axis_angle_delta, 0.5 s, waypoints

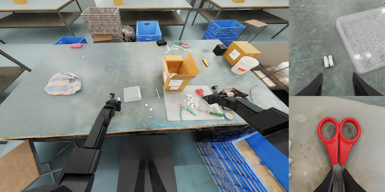R 556 -500 25, 62 17 -77, 26 -96 -1, 15. L 511 235 50, 79 -11 -60, -14 -99 -1, 42. Base. Camera 218 23 637, 50 0 -86, -1 -100 0

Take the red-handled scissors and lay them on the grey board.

right position: -0.1 -0.4 -0.3; gripper: 0.0
left position: 1.9 1.1 -0.3; rotation: -0.02 -0.08 1.00 7.4; gripper: 4.2
base: 0.0 0.0 0.0
